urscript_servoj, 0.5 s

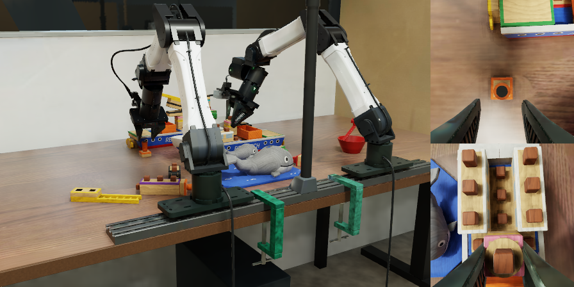R joints 14 126 102 -56 -30 -72, 424 -56 97, 2 51 -86, 100 -2 1, 31. L joints -7 119 82 -23 -1 -3, 498 205 68, 50 -3 -87, -5 -100 0, 42. Camera -784 651 379, 86 -46 -24, -47 -88 0
servoj([0.2389, 2.1976, 1.7721, -0.9756, -0.5219, -1.2587]) # right
rq_move(173) # right
servoj([-0.1189, 2.0730, 1.4354, -0.4088, -0.0182, -0.0482]) # left
rq_move(145) # left

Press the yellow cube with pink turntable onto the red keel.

servoj([0.2405, 2.1974, 1.7559, -0.9592, -0.5184, -1.2574]) # right
rq_move(202) # right
servoj([-0.1218, 2.1217, 1.4484, -0.3723, -0.0212, -0.0600]) # left
rq_move(146) # left
